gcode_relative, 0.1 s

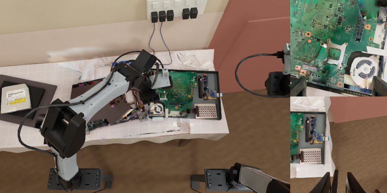R 274 -356 307, 45 -1 -89, -2 -100 0, 19. L 335 -13 97, 7 -45 -89, -98 -18 1, 72. Camera 12 7 889, 36 3 -93, 0 -100 -3

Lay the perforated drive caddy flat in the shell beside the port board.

T1 G91 G1 X0.0 Y0.0 Z0.0 A0.0 B0.0 C0.0 S18.9
T2 G91 G1 X0.6 Y9.6 Z4.8 A-0.2 B-0.3 C0.6 S71.8
